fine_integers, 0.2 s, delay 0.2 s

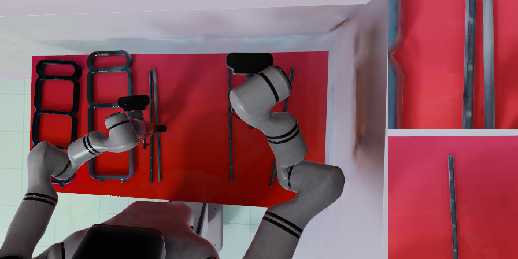R 368 -245 165, 1 0 -100, -1 -100 0, 41. L 298 63 13, 0 0 -100, 8 -100 0, 24. Camera 301 -181 858, 0 12 -99, 3 -99 -12
36777,-24515,16517,31385,-81,106,4095,29797,6327,1325,-31376,-1299,-31,2419

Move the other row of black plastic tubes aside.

36787,-24502,16539,31391,-82,119,4150,29704,6286,1156,-31372,-1242,-14,2400
